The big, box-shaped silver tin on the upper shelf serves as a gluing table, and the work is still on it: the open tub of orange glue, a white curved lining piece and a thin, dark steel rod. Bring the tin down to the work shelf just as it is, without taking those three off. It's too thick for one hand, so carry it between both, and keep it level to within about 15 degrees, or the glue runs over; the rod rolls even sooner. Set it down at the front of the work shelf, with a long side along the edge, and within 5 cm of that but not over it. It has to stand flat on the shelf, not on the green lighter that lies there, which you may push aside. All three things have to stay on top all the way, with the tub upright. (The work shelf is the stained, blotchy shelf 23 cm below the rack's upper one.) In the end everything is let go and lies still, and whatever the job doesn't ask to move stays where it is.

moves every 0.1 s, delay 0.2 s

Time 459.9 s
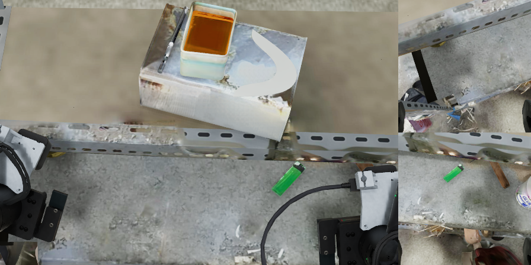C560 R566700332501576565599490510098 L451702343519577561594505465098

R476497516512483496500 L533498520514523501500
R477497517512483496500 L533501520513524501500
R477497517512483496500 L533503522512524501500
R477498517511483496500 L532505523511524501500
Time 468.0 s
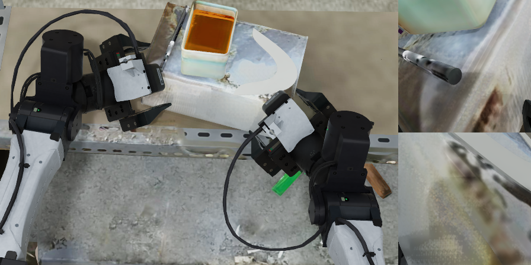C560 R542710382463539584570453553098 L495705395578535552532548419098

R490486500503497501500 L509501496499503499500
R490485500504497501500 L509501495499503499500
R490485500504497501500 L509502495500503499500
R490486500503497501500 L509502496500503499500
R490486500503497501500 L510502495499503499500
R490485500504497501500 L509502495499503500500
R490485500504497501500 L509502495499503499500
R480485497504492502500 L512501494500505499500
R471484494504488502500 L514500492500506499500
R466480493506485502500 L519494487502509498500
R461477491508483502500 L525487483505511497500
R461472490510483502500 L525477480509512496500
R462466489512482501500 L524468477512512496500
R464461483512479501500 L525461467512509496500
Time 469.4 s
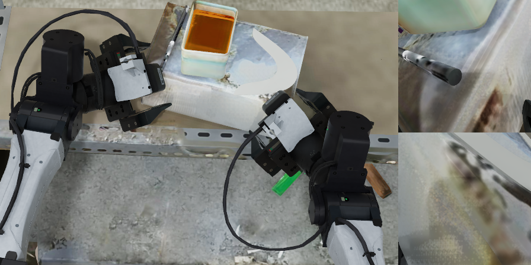C560 R542710382463538585571452553098 L495705396578535552533549419098

R466456478512476501500 L525454458511506497500
R469448473512473501500 L526449450509503497500
R468448475512474501500 L526449455510506496500
R467440473514473502500 L524444455510505495500
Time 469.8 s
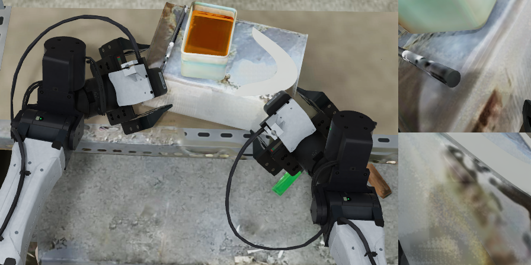C560 R543710381460539583568453555098 L495704392574535557536551422099

R463440475515475502500 L521450462510507496500
R462443477516476502500 L520456468510508496500
R461447478515478502500 L519461473509509496500
R461449478515479502500 L519467474508510496500
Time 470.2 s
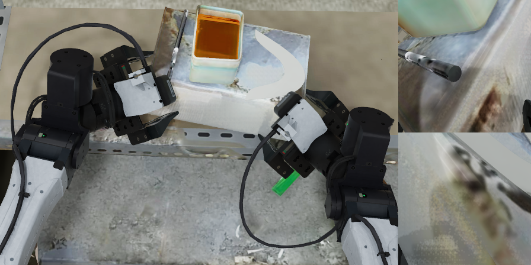C560 R544707380456539580566454559098 L497699388572534561540552424099

R461450479515480502500 L520468475508510496500
R461450479514480502500 L519467475508511496500
R461450479514480502500 L520466474509511496500
R461450479515480502500 L520465474509511496500
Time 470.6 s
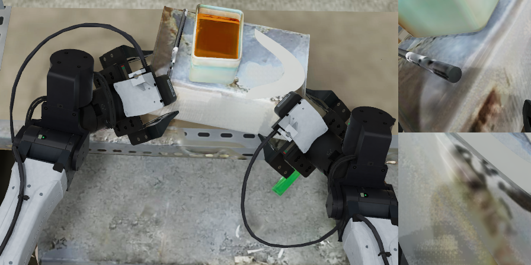C560 R544707380455539580565453560098 L497699387571534561540552425099

R462450479515480502500 L520465474509511496500
R462450479515480502500 L520465474510511496500
R461450479515480502500 L520465474510511496500
R462450479515480502500 L520464474509511496500
R462450479514480502500 L520464474509512496500
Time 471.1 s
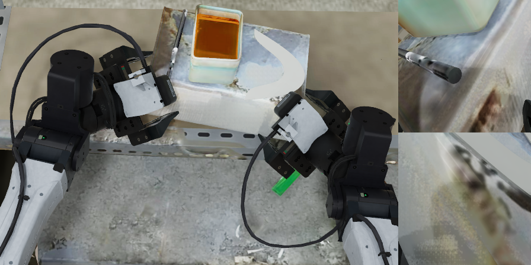C560 R544707380455539580565453560098 L496699388571534562541551425099

R462450479515480502500 L520463474510512496500
R462449476515480502500 L520463470509511496500
R462448472515479502500 L520463466509511497500
R462448462515478502500 L520463455509511497500
R463448462515479502500 L521464457509511496500
R463450455515478502500 L522465451509512496500
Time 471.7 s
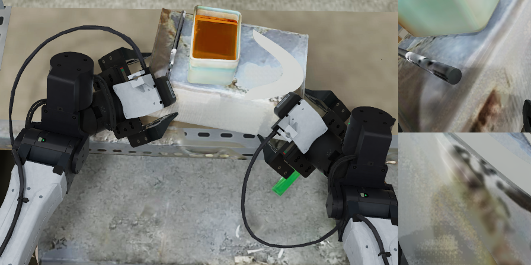C560 R544707379454539580564453560098 L496699386570534563542551425099

R464454448515478502500 L523468444508512496500
R464458454513478502500 L523472450507512497500
R464458451514477502500 L523472447507512496500
R465460447514477502500 L522474444507511496500
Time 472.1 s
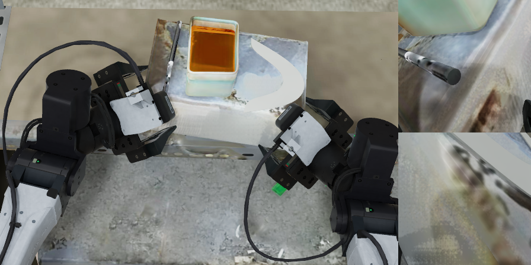C560 R543704372452538579563452561098 L495697378568534565544552426099

R466463440513477503500 L521477437507511496500
R466460451514478503500 L521474449508512496500
R466460451514478503500 L520474450508512496500
R467465447513478502500 L519479447506511496500
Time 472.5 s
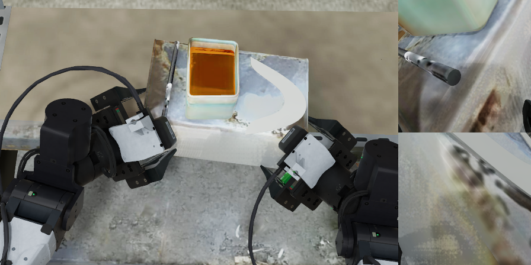C560 R543703363449537578561452563098 L495696368566534567546552428099

R468468440512477502500 L518483441505511496500
R468466439513477502500 L516481439506510496500
R468466439513477503500 L515481440506510496500
R468468439513478503500 L514483441505510497500
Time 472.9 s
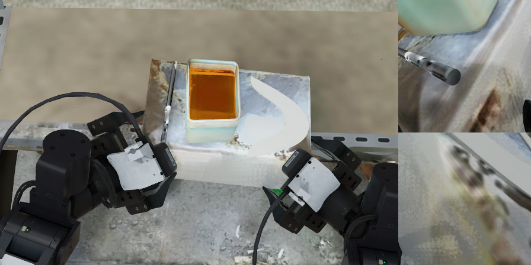C560 R543702353448537577560452564098 L495696357565533568548552429099

R468473440513478503500 L513488443505510497500
R469476441513479503500 L512492445504509497500
R469484445512479503500 L512500449504510497500
R469490449512479503500 L512506455503510497500
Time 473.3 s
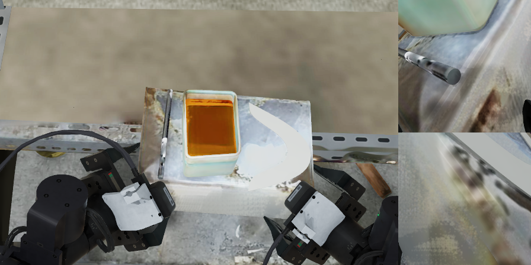C560 R543701341446536576558451565098 L494694343563532571549553431099

R468502457511479503500 L512518464503511497500
R468510464511479503500 L513525471503512497500
R467515471511478503500 L514530478503513497500
R466517475511478504500 L515532481503514497500
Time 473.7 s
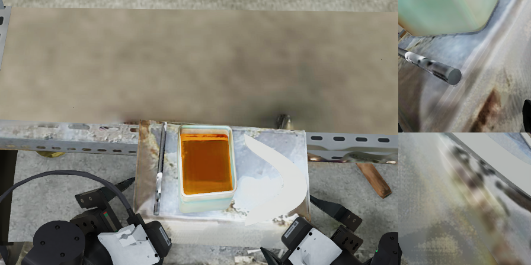C560 R541708332445535576557450565098 L493700333562532572551554432099

R466511477511478504500 L516525483504514497500
R465511477510478504500 L516524483504514497500
R463513478510477504500 L516524484505515496500
R463513479509477504500 L516523483504515497500
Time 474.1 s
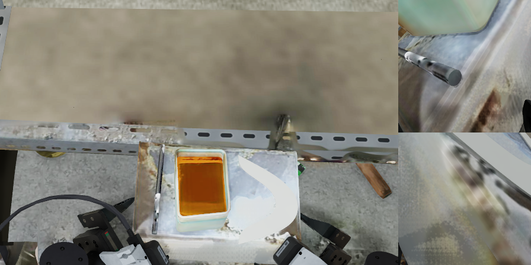C560 R541721331444535576557449565098 L492714332562532572551553433099

R462519480507477504500 L516526484503516498500
R463521481507478504500 L517528486503516498500
R463519481506478504500 L518526486503517497500
R464523484505478505500 L519528488503517498500
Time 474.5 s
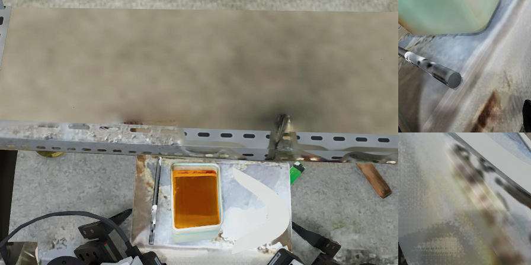C560 R540733332444532576556446563098 L491727333561530574553554434099

R464523488505478505500 L520527492504518498500
R464523488504478505500 L521526492504518498500
R464523490503478505500 L522527495504518498500
R463521494504478505500 L522525499504518498500
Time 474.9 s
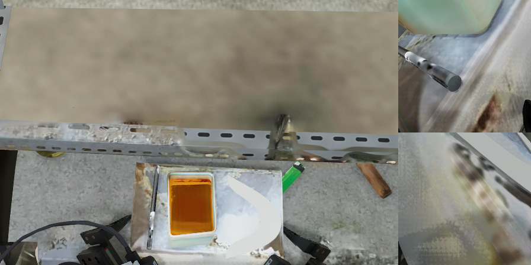C560 R539744334444532576555446563098 L491738335560530574553554435099

R463513491504478505500 L522515496504519499500
R463511490503478505500 L523512494504519499500
R464507493505478505500 L525507496507520498500
R463503497506478505500 L525504499507520498500
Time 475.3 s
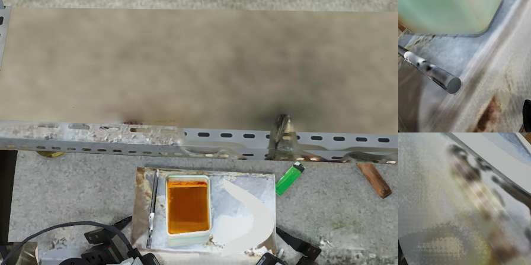C560 R539756339444533576556447564098 L490752340560532573554552433099

R462498499505477505500 L525498500506519498500
R463483506508477504500 L527483506509519497500
R464474511511478504500 L529472512512520496500
R463472512511478504500 L529469514512520496500
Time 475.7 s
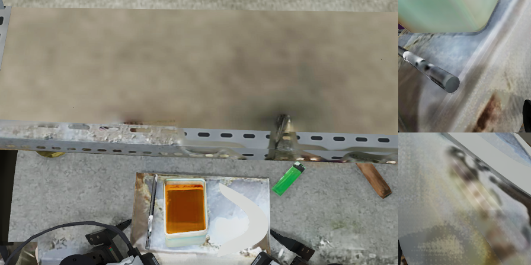C560 R539764341443536574556451567098 L490760343559536572553550431099

R462476511510478504500 L530472512511520496500
R462480507508478504500 L530475509510520497500
R462481504508478504500 L531476506510521497500
R462480497508479504500 L530475499510521497500
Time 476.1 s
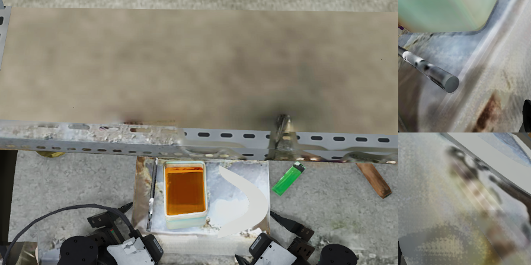C560 R539762349443534575555449566098 L490759351559535573553551432099

R461481491507479504500 L530478493509521497500
R461483488506479505500 L529481489507520497500
R462485488505479505500 L529484488506520497500
R462485488505479505500 L529485488505520496500
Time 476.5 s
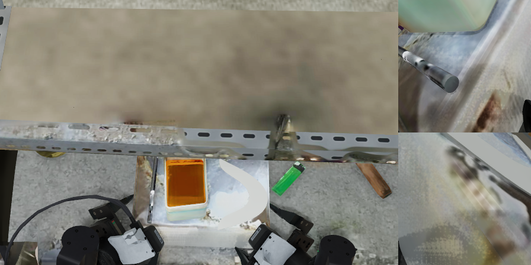C560 R539763352443535574555449566098 L490760354559535572553551432099

R462483488506479505500 L529485488505520496500
R462483488506479505500 L528487487504520496500
R462484487505479505500 L528488486503519496500
R462482487506479505500 L528488486503519496500
